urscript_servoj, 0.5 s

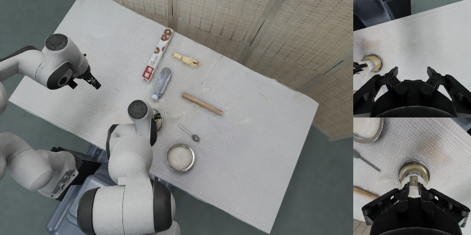R joints 13 3 16 -154 -3 165 137, 384 -26 95, 12 7 -99, -51 86 0, 23. L joints -12 -19 13 -152 6 133 144, 400 257 212, 0 0 -100, 22 98 0, 85. Camera 199 -273 1271, 21 11 -97, 46 -89 0
servoj([0.2345, 0.0511, 0.2818, -2.6952, -0.0443, 2.8828, 2.3848]) # right
rq_move(185) # right
servoj([-0.2162, -0.3376, 0.2332, -2.6523, 0.1031, 2.3197, 2.5179]) # left
rq_move(0) # left

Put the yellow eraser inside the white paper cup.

servoj([0.2345, 0.0511, 0.2818, -2.6961, -0.0451, 2.8838, 2.3856]) # right
rq_move(140) # right
